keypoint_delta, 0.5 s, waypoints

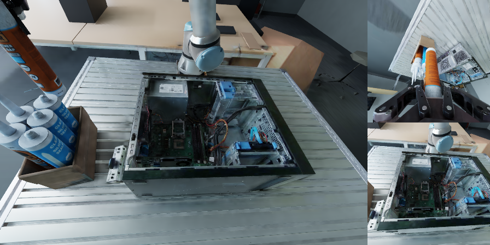R -322 147 304, 52 67 -53, 73 -2 68, 48. Camera 486, 8 80 60, 100 -10 0

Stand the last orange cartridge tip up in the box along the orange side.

R478532456516497511495500500
